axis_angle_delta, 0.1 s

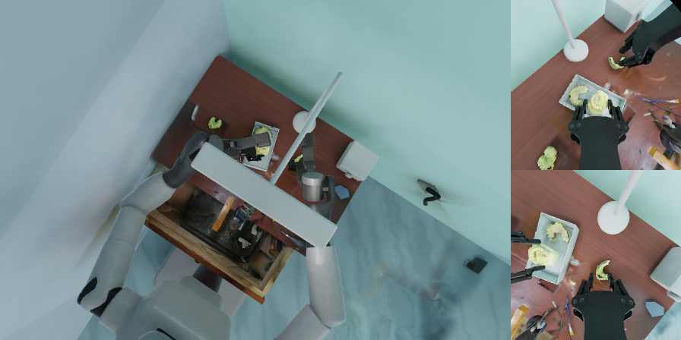R 617 -41 67, 30 22 -93, 58 -81 0, 34. L 581 104 75, 41 -46 -79, -75 -66 1, 49. Camera 450 41 1199, 5 3 -100, 54 -84 0

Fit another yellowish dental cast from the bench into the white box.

right position: 0.0 0.0 -0.1; rotation: 0.96 0.26 -0.08 0.3
left position: 1.0 -0.4 0.3; rotation: 0.75 0.52 -0.42 1.1; gripper: 3.7
